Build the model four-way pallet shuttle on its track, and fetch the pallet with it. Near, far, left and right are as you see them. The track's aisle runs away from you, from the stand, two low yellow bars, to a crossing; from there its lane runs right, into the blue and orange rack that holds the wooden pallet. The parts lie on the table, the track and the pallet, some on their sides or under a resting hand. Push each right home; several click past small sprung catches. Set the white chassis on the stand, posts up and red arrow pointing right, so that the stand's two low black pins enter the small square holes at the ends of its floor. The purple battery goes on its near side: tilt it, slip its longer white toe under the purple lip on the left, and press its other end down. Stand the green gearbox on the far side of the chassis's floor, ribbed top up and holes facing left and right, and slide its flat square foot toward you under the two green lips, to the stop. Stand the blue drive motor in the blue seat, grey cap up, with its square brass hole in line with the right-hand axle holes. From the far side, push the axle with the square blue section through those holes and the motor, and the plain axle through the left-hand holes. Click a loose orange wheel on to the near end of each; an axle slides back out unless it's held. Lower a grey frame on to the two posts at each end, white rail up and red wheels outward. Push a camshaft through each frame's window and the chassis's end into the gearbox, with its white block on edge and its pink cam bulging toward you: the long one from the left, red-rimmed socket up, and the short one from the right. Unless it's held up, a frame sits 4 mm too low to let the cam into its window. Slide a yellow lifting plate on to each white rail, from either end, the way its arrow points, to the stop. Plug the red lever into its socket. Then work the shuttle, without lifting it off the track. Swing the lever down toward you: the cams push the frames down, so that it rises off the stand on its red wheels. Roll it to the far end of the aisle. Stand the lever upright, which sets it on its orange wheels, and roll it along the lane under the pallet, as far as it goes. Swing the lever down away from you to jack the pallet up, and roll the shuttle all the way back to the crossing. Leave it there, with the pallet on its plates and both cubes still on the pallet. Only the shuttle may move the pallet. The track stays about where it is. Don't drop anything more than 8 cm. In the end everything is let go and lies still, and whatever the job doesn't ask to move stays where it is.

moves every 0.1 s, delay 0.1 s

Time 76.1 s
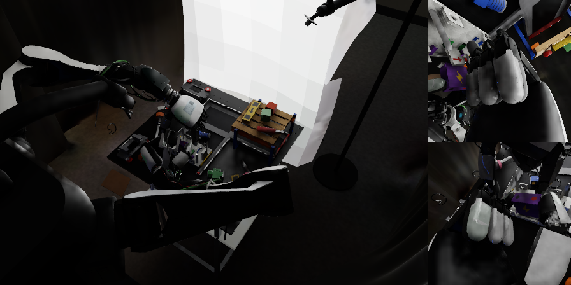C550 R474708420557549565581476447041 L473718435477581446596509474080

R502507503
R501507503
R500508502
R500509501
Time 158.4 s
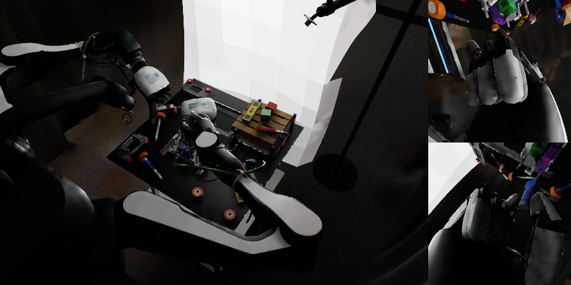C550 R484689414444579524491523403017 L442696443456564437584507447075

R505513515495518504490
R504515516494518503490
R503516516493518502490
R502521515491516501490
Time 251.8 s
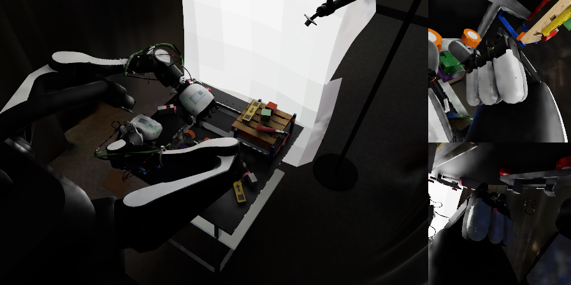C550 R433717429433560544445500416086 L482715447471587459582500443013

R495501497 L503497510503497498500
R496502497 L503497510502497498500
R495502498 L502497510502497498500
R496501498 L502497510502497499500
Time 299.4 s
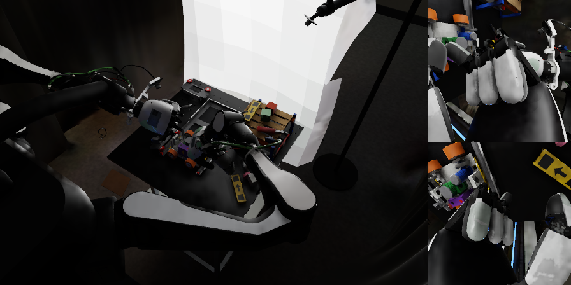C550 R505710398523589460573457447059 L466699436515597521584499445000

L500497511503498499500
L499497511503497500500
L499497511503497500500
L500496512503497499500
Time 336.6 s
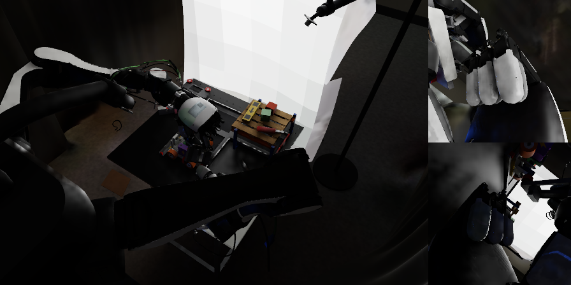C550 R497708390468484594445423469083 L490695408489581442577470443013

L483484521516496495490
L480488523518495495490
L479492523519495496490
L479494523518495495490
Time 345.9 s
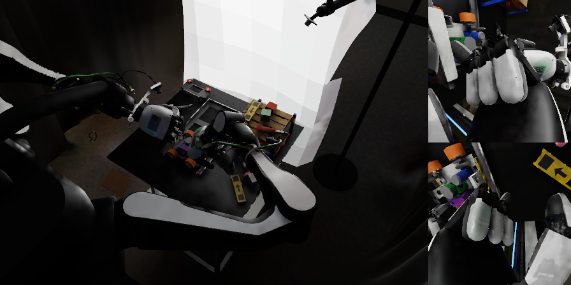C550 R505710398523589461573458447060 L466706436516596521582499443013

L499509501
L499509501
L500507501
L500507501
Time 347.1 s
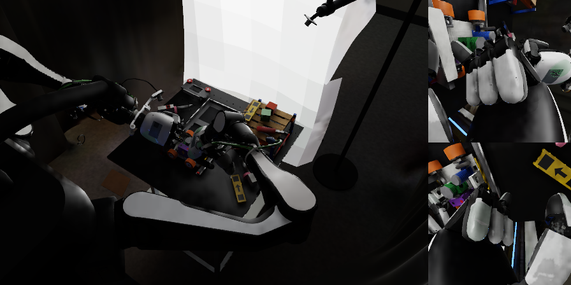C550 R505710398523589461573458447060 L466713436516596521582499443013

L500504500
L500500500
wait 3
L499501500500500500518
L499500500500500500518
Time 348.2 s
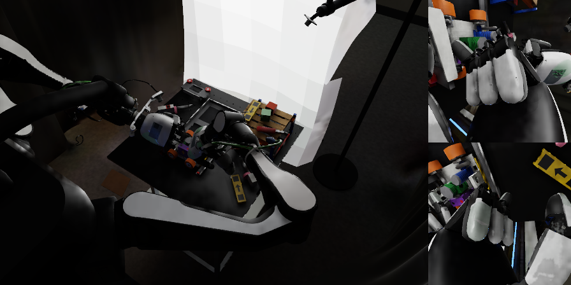C550 R505710398523589461573458447060 L465713436515597520582499443021

L498476499501500499505
L498474498502501499505
L500480512498493500507
L503487526495486501507
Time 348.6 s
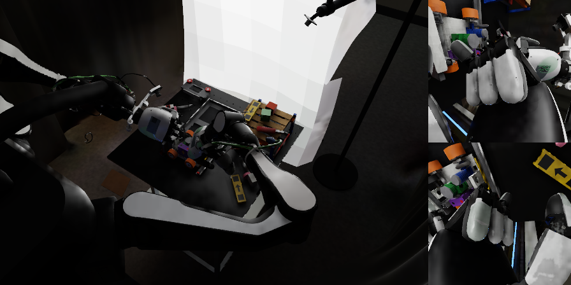C550 R505710398523589461573458447060 L465705436515597517584497445023

L504494534493482501509
L504497535493482501508
L505500532491482501510
L506500531492483500509
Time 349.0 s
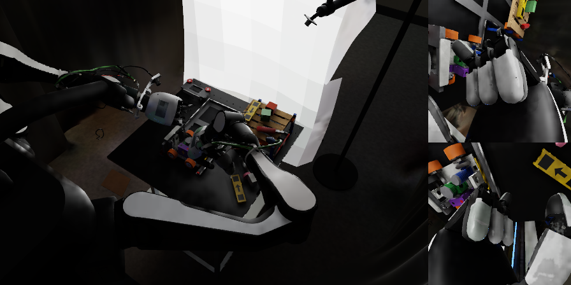C550 R505710398523589461573458447060 L466704448508599508595494469028

L505503531492483500510
L505504529490483499508
L505505529490483499510
L505506529490483499508
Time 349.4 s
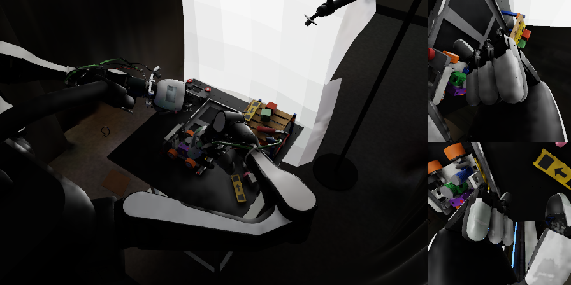C550 R505710398523589461573458447059 L468706460508600496599492493033

L505507529490483499510
L506508528490483499508
L506508527490483499509
L506509526490483499508
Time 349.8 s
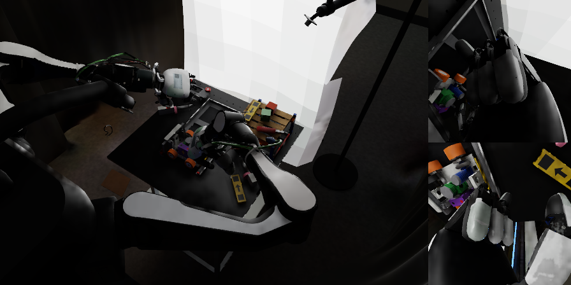C550 R505710398523589461573458447059 L469708470512598484598491518038

L505508526491482498507
L505508526491482498506
L505508525491482497506
L505508525492482497505
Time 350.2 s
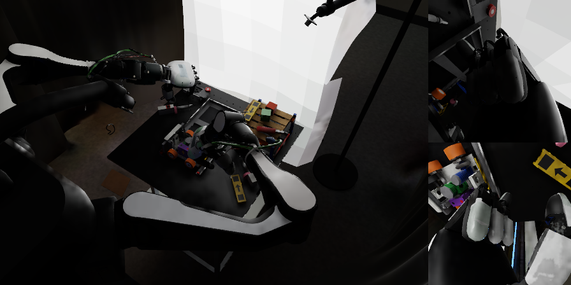C550 R505710398523589461573458447059 L471712480519594473590494543040

L505508526493483498505
L504508527494483498505
L503505516496489499500
L503505514498491500500
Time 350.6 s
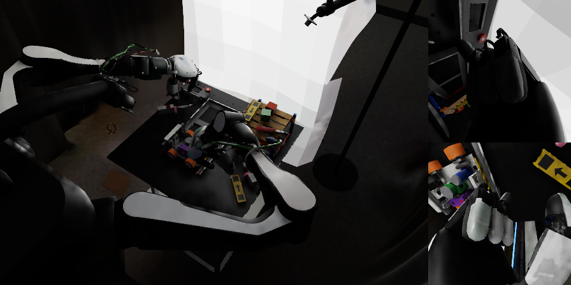C550 R505710398523589461573458447059 L471714489528591470578497563041

L504505514496490498500
L505506514496490498500
L502504509497493499500
L501503507498495500500
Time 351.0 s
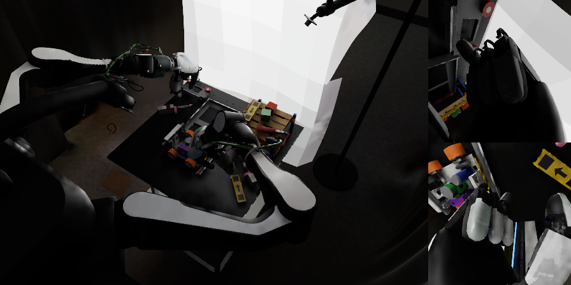C550 R505710398523589461573458447059 L472716494534589469569499572041

L502503506498495499500
L503503507498494498500
L501504508498494499500
L501504508498495500500
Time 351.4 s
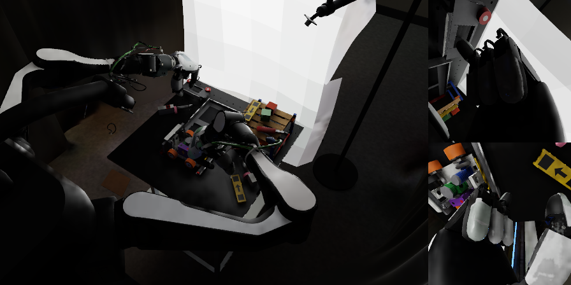C550 R505710398523589461573458447059 L473717496539587469564499577041

L501504507498495500500
L502503504499496499500
L502501502
L500501501
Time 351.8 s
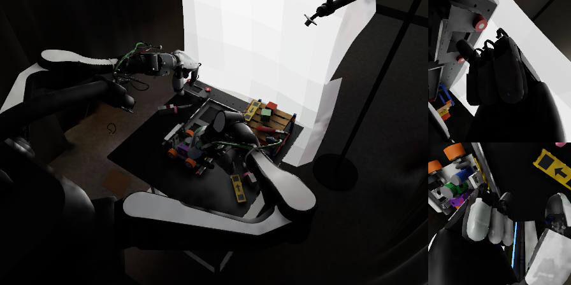C550 R505710398523589461573458447059 L474718498541586469560500580041

hold
hold
L502502500500500501485
L504504501500500501485
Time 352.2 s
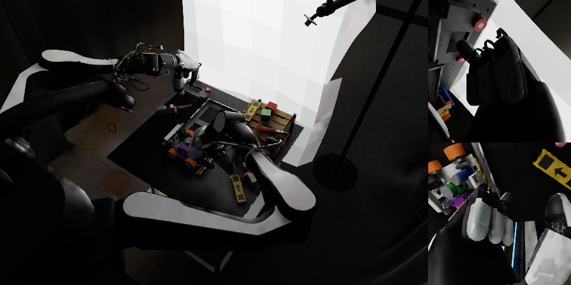C550 R505710398523589461573458447059 L474718498541586470560500580040

L505504500500500500491
L506505499
L506506500
L505504500
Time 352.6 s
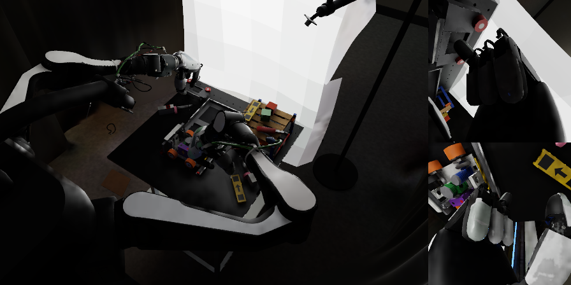C550 R505710398523589461573458447059 L476719499541586470559500581031

L505505499501500501500
L505506499
L503506499
L503506498
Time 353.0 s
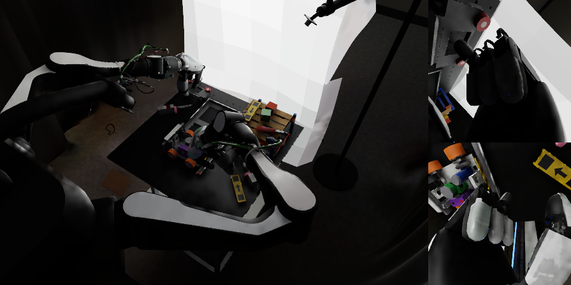C550 R505710398523589461573458447059 L478721498540587470559500581031

L502507498
L501506499
L501507499
L501507499
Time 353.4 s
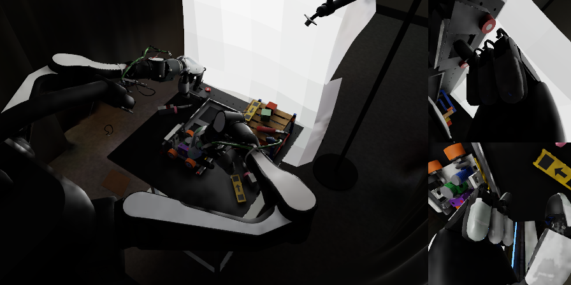C550 R505710398523589461573458447059 L478723498541586471559500581031

L500507499
L500504499
hold
hold
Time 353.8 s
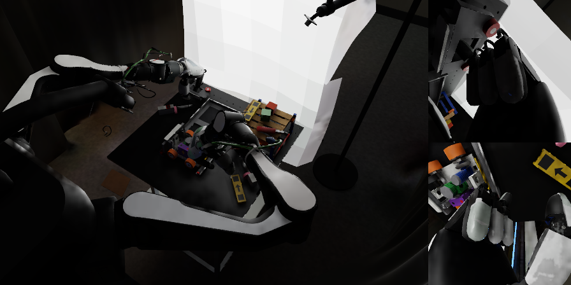C550 R505710398523589461573458447059 L478724498540587471559500581031

hold
L500501500500500500470
L500501500500500500470
L499500500500500500483
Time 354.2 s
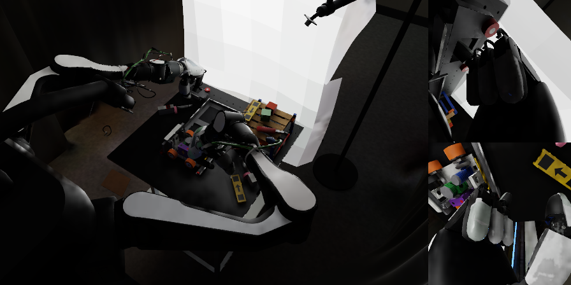C550 R505710398523589461573458447059 L478724498540587471559500581018

L500500500500500500486
L500500500500500500486
L500500500500500500486
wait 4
L500488500
L500475500
L501480500
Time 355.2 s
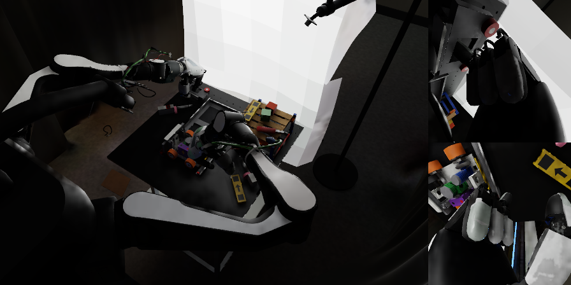C550 R505710398523589461573458447059 L477722498538588471560501580018

L501490500
L500498499
hold
hold
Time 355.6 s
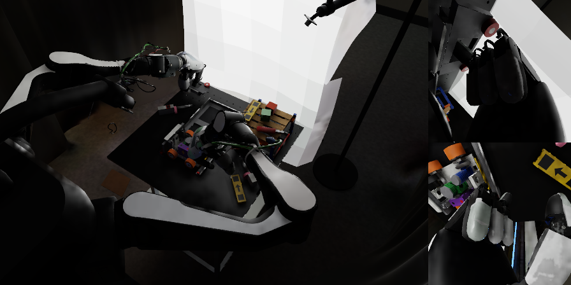C550 R505710398523589461573458447059 L478719498540587471559500581018

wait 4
R513498502501504501500 L501488491499502499490
R527496503503507501500 L501477482498504498490
R536495503503510501500 L502469477497504496490
R539495503503512501500 L501470474497504496490
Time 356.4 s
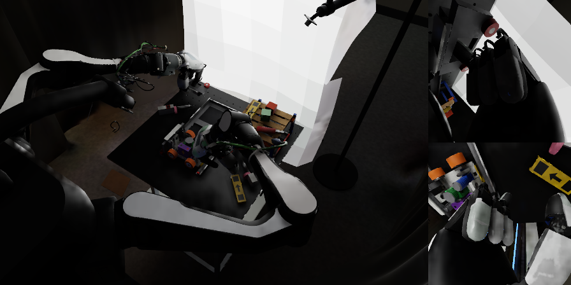C550 R511709399519590461570460441059 L479712492540586467563501578018

R538495503504511502500 L500473472497503497490
R537495503504510502500 L500476472498503498490
R537495502504511502500 L500481468498504500490
R537495502504511501500 L501486464497505502490
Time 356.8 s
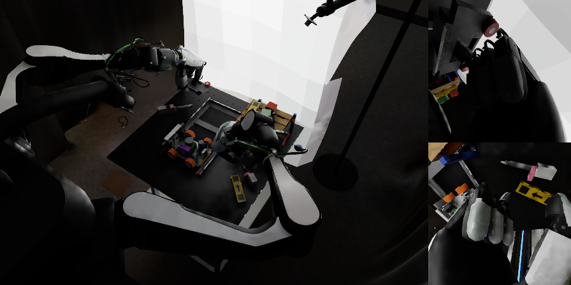C550 R524707401513593464563465431059 L479703481540584463566502575018

R536495502503511501500 L502488463496505503490
R537495503503511501500 L503491463496506504490
R537495503504511502500 L503493462496507504490
R536496503504510502500 L503495461496507505490
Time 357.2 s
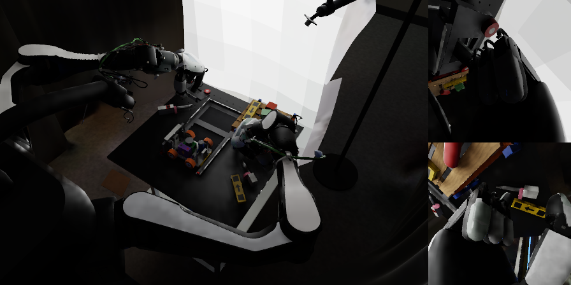C550 R538706402506594467554469422059 L479700467532584456571510569018

R523497501502507501500 L503496461497507506490
R509499500501503500500 L504496461497508506490
L505497460497509507490
L506497459497510507490
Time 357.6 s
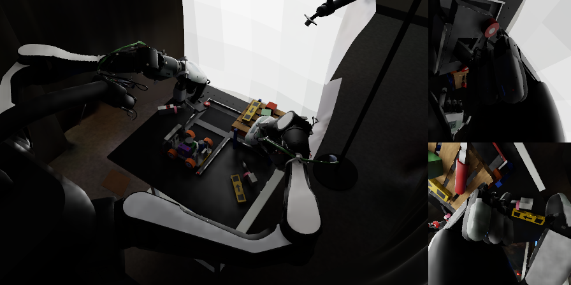C550 R543705402504595469549471418059 L478699453519585450576520562018

L506497458497511508490
L506497462498511507490
L506497462498511508490
L505498461498512509490
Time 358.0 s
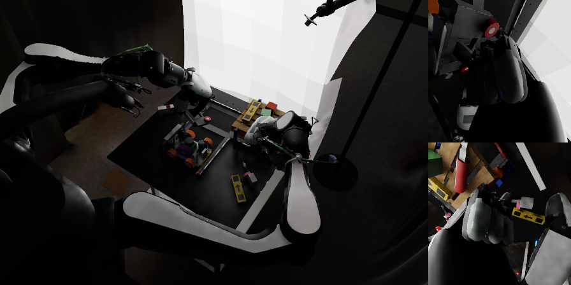C550 R543705402504595469550471418059 L479699439502584446581530550018

L505498467498510507490
L505498465498511507490
L505498463499514509490
L504499471499510507490
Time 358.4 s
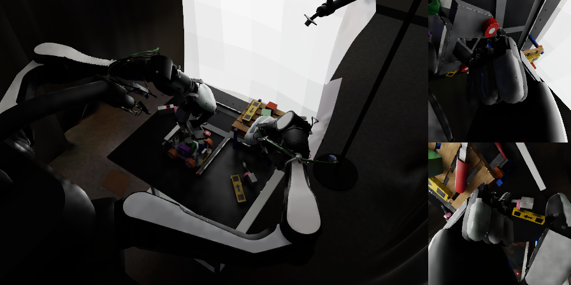C550 R543705402504595469550471418059 L479699427484582446583541537018

L506499469499511507490
L505499466500514510490
L505501460499515512490
L507501459498515512490
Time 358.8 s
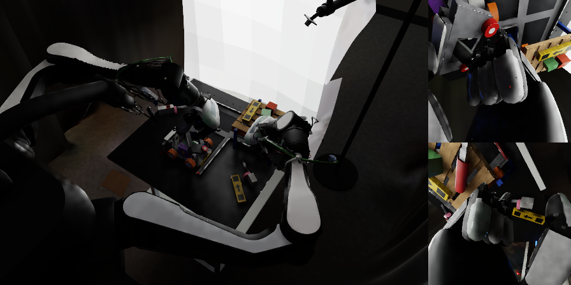C550 R543705402504595469550471418059 L480699414465578449582552523018

L506504461498515513490
L505507462498514514490
L506512463498512515490
L505516463498511517490
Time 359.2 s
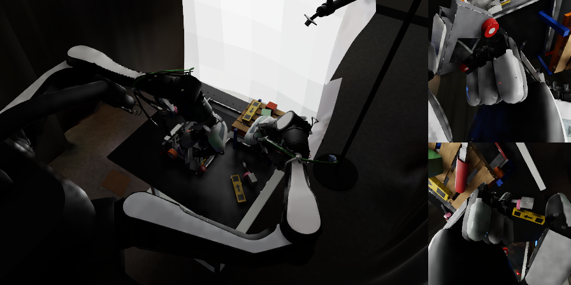C550 R543705402504595469550471418059 L481701401443569456574567507018

L504519467497508516490
L504519471497505514490
L503518477498503512490
L503510487499502507490
